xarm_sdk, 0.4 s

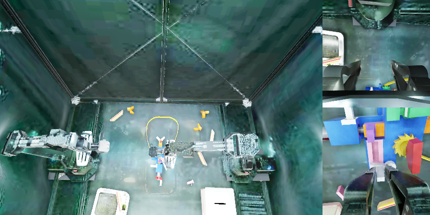R 20 -52 93, 0 1 -100, 100 -8 0, 10. L 2 336 276, 1 -9 -100, 100 2 1, 51. Camera -226 20 1231, 44 -2 -90, 1 -100 2
right.set_servo_cartesian([19.5, -51.5, 92.8, -179.8, -0.7, 85.7])
right.set_gripper_position(160)
left.set_servo_cartesian([2.2, 336.1, 276.2, 179.3, 5.0, 90.9])
left.set_gripper_position(836)

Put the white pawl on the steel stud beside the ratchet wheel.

right.set_servo_cartesian([20.0, -50.8, 85.5, -179.7, -0.7, 84.9])
right.set_gripper_position(0)
left.set_servo_cartesian([2.1, 336.1, 276.2, 179.3, 5.0, 90.9])
left.set_gripper_position(849)
